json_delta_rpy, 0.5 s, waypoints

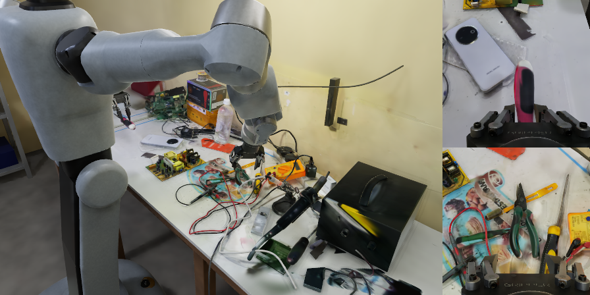R 412 -258 94, 22 41 -88, 83 -55 -5, 65. L 274 349 85, 0 -48 -88, -100 2 -1, 27. Camera -217 -922 684, 54 68 -49, 78 -62 0

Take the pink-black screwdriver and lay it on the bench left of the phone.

{"right": {"position": {"x": 2.2, "y": -1.8, "z": -7.9}, "rotation": {"roll": -1.4, "pitch": 1.2, "yaw": 0.4}}, "left": {"position": {"x": -3.8, "y": 2.2, "z": -7.3}, "rotation": {"roll": 0.0, "pitch": 0.4, "yaw": 0.0}, "grip": 0.00}}
